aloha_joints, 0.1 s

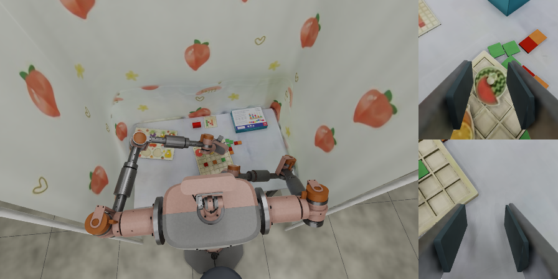R joints 141 -86 -160 -116 22 129 100, 301 -169 54, 48 -21 -85, -41 -91 -1, 34. L joints 0 103 26 -77 128 -48 102, 496 -103 79, 53 -36 -76, -58 -82 -2, 30. Camera -141 5 1346, 46 -2 -89, -8 -100 -2
[0.000, 1.792, 0.447, -1.347, 2.239, -0.845, 1.778, 0.38, 2.456, -1.494, -2.800, -2.029, 0.384, 2.260, 1.752, 0.43]

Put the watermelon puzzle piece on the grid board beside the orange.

[0.001, 1.778, 0.419, -1.367, 2.246, -0.865, 1.782, 0.38, 2.456, -1.494, -2.800, -2.029, 0.384, 2.260, 1.752, 0.43]
